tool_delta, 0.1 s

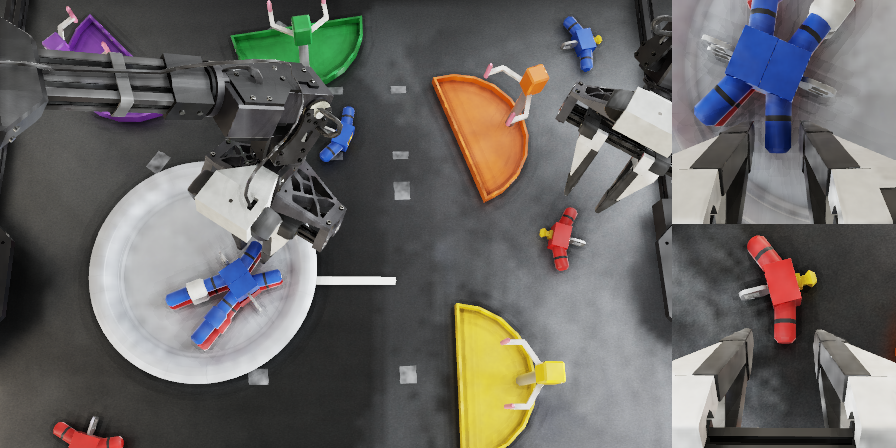R 287 755 255, -34 75 -56, -85 0 52, 33. L -90 765 195, -29 83 -47, -85 0 52, 24. Camera 802, 0 96 28, 100 0 0

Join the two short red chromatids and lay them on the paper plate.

R500500500500500500501 L506500484500500500500
